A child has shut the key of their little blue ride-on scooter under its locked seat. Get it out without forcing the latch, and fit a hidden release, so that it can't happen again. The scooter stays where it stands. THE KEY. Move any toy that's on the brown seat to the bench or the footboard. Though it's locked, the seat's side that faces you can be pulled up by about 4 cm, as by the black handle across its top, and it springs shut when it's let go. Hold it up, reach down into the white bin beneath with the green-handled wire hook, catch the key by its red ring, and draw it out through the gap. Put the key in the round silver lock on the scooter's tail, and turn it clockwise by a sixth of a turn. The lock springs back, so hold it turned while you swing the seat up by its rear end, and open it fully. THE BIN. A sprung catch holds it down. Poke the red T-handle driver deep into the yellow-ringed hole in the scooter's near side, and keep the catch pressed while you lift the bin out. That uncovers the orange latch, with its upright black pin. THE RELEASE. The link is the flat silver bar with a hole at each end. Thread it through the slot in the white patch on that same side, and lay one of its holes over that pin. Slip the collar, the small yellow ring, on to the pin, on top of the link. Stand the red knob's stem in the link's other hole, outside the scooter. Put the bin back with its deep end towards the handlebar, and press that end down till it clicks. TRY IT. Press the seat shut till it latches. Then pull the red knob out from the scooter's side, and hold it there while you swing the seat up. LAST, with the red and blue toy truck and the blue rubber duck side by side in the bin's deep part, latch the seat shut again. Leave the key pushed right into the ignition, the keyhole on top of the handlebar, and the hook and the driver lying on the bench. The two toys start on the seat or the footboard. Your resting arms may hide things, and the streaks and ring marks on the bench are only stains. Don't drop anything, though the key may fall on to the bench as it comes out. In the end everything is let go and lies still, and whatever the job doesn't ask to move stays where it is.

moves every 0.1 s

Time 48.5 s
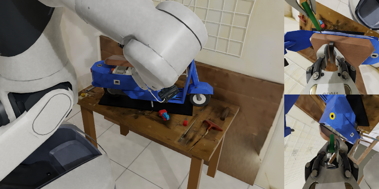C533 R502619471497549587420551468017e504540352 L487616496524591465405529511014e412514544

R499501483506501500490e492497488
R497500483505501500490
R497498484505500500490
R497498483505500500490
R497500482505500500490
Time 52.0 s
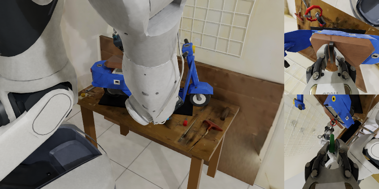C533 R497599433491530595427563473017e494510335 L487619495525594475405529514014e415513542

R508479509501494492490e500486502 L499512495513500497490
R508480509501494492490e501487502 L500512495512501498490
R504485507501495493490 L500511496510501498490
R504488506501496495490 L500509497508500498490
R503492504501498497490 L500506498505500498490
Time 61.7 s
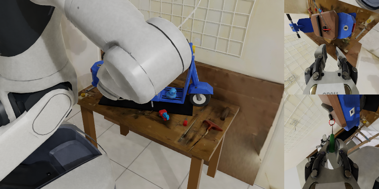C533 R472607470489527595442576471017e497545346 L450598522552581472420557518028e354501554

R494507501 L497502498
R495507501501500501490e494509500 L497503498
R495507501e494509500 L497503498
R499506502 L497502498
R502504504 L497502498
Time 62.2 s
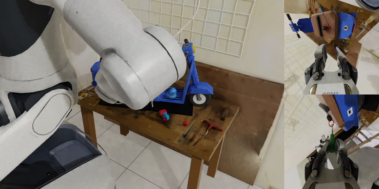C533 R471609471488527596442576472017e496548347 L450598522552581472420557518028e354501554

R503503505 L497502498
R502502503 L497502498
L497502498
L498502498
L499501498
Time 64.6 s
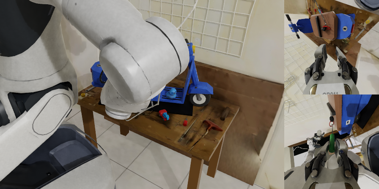C533 R475611461488521597478595476017e496543344 L449598521551581471419557517028e354501554

R498500494
R498499494
R498499493
R498500492
R498499492
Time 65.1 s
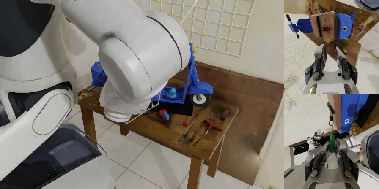C533 R475611458488521597478595476017e496541343 L449598521551581471419557517028e354501554

R499499495
R499500498
hold
hold
R501489497501498494490
R502478494503497488490
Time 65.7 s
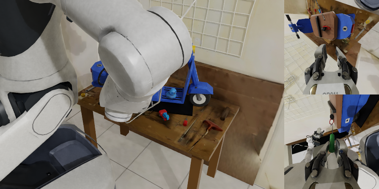C533 R475608456487521597484596477017e497538342 L449598521551581471419557517028e354501554

R505474496504498485490
R505475498504498485490
R506481509504498484490
R508488521503499483490
R509492531504501483490
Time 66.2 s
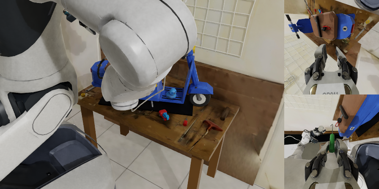C533 R478599461490519598514597482017e497535341 L449598521551581471419557517028e354501554

R509495535504501484490
R507498526503501490490
R509499526503501489490
R509501531502501485490
R508498526502501489490
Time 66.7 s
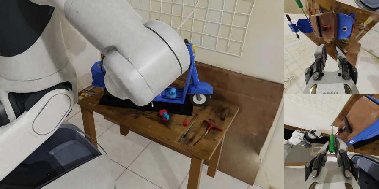C533 R481599475495517598536592486017e497547347 L449598521551581471419557517028e354501554

R508498526503501489490
R510500532503501485490
R508498526502501489490
R508498523502502490490e494519512 L515499496498498497500
R508500526503502487490e493522515 L529497492495497494500
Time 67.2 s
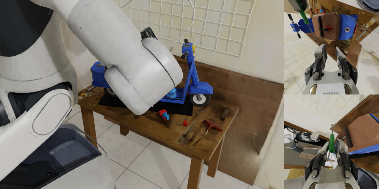C533 R484599487499515599554583488017e496556354 L452598520553580471420558515028e355502554

R507500526503501489490 L531497493495497494500
R509500526502501488490 L532498494496496494500
R509500528502501487490 L534497493495496493500
R507500527502501488490 L532497493495497494500
R504500515501501494490 L532498494496497494500
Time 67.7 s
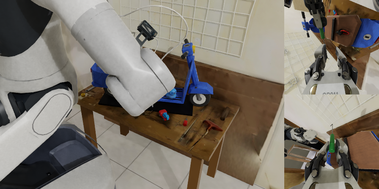C533 R487599501503510599571570490017e495565364 L468596515563570467427568504028e367505556

R502500504 L535498493496496494500e520517501
L532498493495496494500e517518500
L526503493497498496500
L520509495499499498500
L512506497
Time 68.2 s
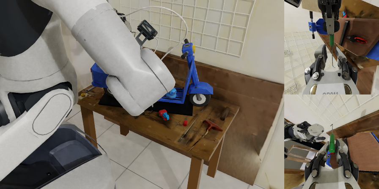C533 R487599502504510599572569490017e495565365 L483598511570563466432574497028e378512556

L509506499
L510507498
L510507498
L506505500
L506503500
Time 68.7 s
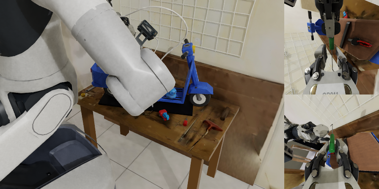C533 R488599502504510599572569490017e495565365 L487601509570563466432574497028e383514555

L506504500
L506504499
L506504500
L506503500
L506503500
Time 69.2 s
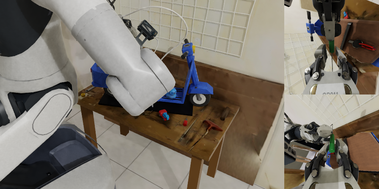C533 R488599502504510599572569490017e495565365 L489603508570563466433574497028e385516555

L504502501
L502501502
L502500502
L501499502
L501499502
L501499502
L501499502
L501499502
L501499502
L501499502
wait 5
L500500500500500500479
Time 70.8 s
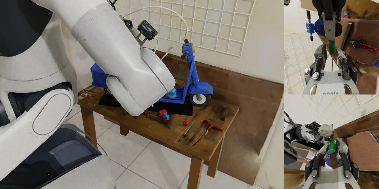C533 R488599502504510599572569490017e495565365 L490603508570562466433574496023e386516555

L500500500500500500479
L500500500500500500489
L500500500500500500491
L500500500500500500491
L500500500500500500491
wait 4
R500500500500500500514
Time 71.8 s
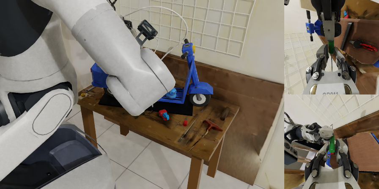C533 R488599502504510599572569490018e495565365 L490603508570563466433574496016e386516555

R500500500500500500514
R500499500500500500510
hold
hold
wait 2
R500498485
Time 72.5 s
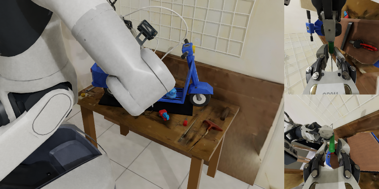C533 R488599501504510599572569490029e495565364 L490603508570562466433574496016e386516555

R499497470
R498499464
R497499477
R493505479500498494500
R490508474502497488500
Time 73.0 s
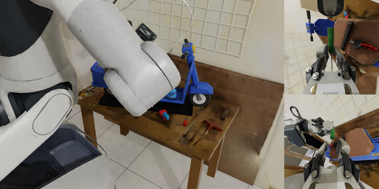C533 R486599487503508600577564492029e495558355 L490603508570562466433574496016e385516555

R489514476501497488500 L486501503
R490515483500497489500 L471502505
R491514486500497489500 L463503505
R495510491500499493500 L476501502
R495510491500499493500 L477501503
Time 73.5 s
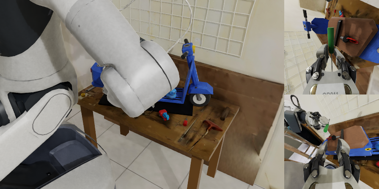C533 R481604480500507600587548497029e494556352 L478604511570562466433574496016e375515556

R492511489501498489500 L470500504
R491514486500497489500 L463502505
R494510491500498494500 L477501502
R499505496500499484500e496502497 L477501502e476501497
R500501499501499471500 L470501504e468500495
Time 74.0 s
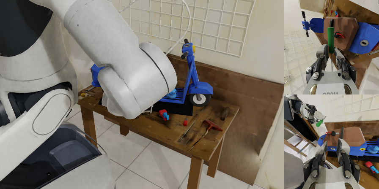C533 R478608476497506600596528501029e493556351 L465604513571562466433574497016e364513556

R501500500501500469500 L463505505
R501500501501500482500 L478503502
R499500501501499480500 L478508502
R500499501501498468500 L472512503500502501490
R500500500500498470500 L468516504
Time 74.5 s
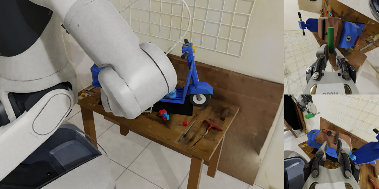C533 R478608476499505600596472503029e494556352 L450608516570563465433574498016e352512553

R501500500500499470500 L474520506500504502490
R500500500501499467500 L475527506500507503490
R499500500501499469500 L477528508501507504490
R500500500501499470500 L480530506501507503490
R500500500501498469500 L483532505501507503490
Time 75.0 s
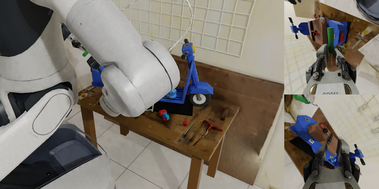C533 R478608476500504600568427503029e495556352 L440619519564565459431572506016e352514553

R500501500500498469500e497502498 L481535505501507504490
R501501500500500482500e496502497 L488523503500505502490e505512500
R498508504501500491500 L488524503500505503490e506514499
R491515508502498490500 L488529503501506503490
R490520509501498489500 L485534504501508503490
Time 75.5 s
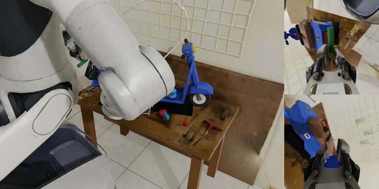C533 R476612478498503600536407503029e493560355 L432635521555568452428568516016e359522553

R490521510501498489500 L491536499500506502490
R490521510502498488500 L497538496501503502490
R491520509502498489500 L499535493500502502490
R491520509501498490500 L504533491
R491520509501498490500e486517511 L509533488
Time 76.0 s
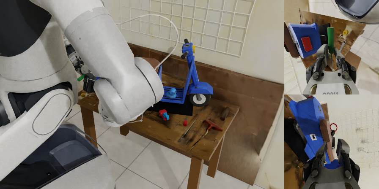C533 R470622483494500600516401501029e489568361 L432652519551570449428566519016e369533551

R491519509501498490500e484516510 L511532486
R495513505501500494500 L506521491
R500505502 L506517492
L509517491
L509516488
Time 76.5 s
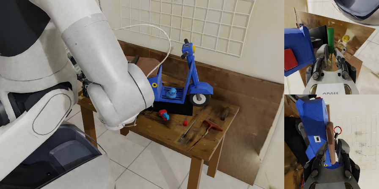C533 R468626485493499600508400500029e485572364 L437662514550570449428566519016e376543546

L507513491e504514491
L506510493
L505508494
L503506495
L503505495
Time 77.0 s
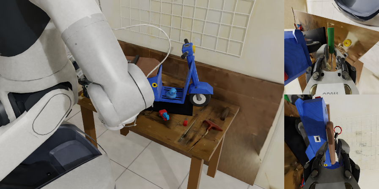C533 R469626485494499600508400500029e485572364 L439667512550570449428566520016e378548543

L503505495
L503506495
Re494502497 L503506495
Re494502497 L502504496
L501501497
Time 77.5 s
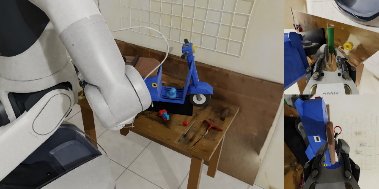C533 R469626485494499600508400499029e483573363 L440669511550570449428566520016e380550541

hold
hold
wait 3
L500500499500500500514
L500500499500500500508
hold
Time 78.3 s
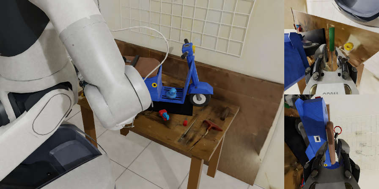C533 R469626485494499600508400500029e483573363 L441669510551570449428566519024e380550542

hold
hold
hold
L493490507
L486479514
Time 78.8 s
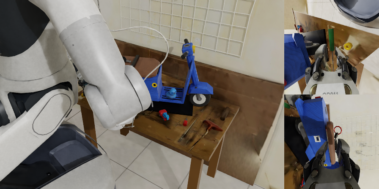C533 R469626485494499600508400500029e483573363 L439666511550570449428566519024e377547543

L483471521
L484468519
L486458516
L486449515
L492452510498497499500
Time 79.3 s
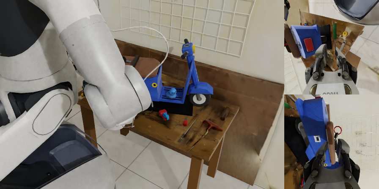C533 R469626485494499600508400500029e483573363 L430647520551570450427566518024e365531552

L496460503496493499500
L498471497492488499500e472486498
L499478496490484500500e475493496
L499483494490484500500
L500483492490484500500
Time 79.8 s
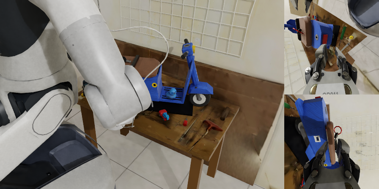C533 R469626485494499600508400500029e483573363 L430633518563562454426567490024e352524551

L500483492489484500500
L500483492489484500500
L501485492490484500500
L502485492490484500500
L504486492490484500500
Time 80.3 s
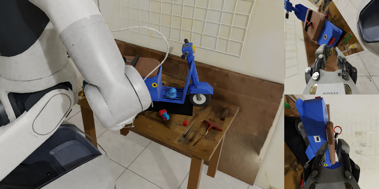C533 R469626485494499600508400500029e483573363 L431625515576555464435561456024e346522549

L506487493490484500500
L509487492488486499500
L512486492487487497500
L517487492487487496500
L520489491486488496500
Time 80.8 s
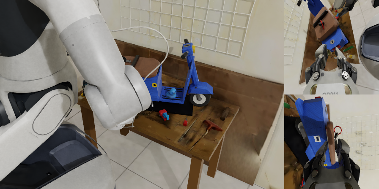C533 R469626485494499600508400500029e483573363 L438618511586544474452550427024e345524549

L523491492485489496500
L525493493486488496500
L526494494487488495500e506521495
L525494494486489495500e506522494
L523494497487489496500
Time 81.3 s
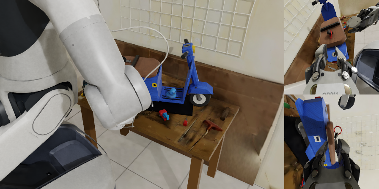C533 R469626485494499600508400500029e483573363 L451614508593532484474530408024e349533547

L520495497490490497500
L516496497492492498500
L508498497495496498500
L507498498496497498500
L508500500496496499500
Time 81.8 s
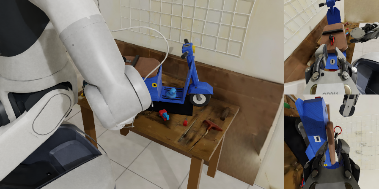C533 R469626485494499600508400500029e483573363 L458612507596527491485519403024e352538546

L508498500497496499500
L507499500497497499500
L506499499496497499500
L506499499496497499500
L506499500497497499500
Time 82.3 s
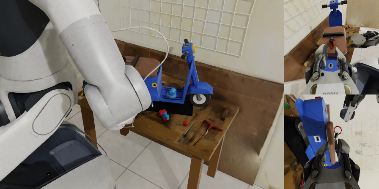C533 R469626485494499600508400500029e483573363 L462611506597525494491512401024e354541545

L505499501
L502500501
hold
L500501502
L500501501
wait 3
L508506501500499501504
L515510502500498502500
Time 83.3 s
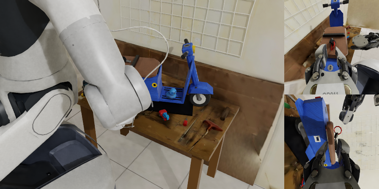C533 R469626485494499600508400500029e483573363 L464613506597526496493511401026e355543544

L512506501
L511503501
L511504501
L512503501
L507502501
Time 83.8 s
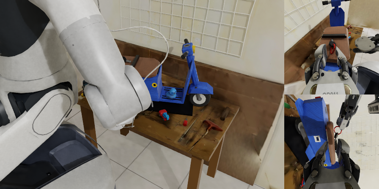C533 R469626485494499600508400500029e483573363 L469615506596526497494512401027e360546543

L506501502
L507502501
L508502501
L507502501
L507502501
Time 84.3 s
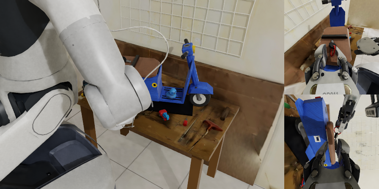C533 R469626485494499600508400500029e483573363 L472617506596526497494512401027e362548542

L506501501
L504500501
L502499501
L502499501
L502499501
L501498501
L501498501
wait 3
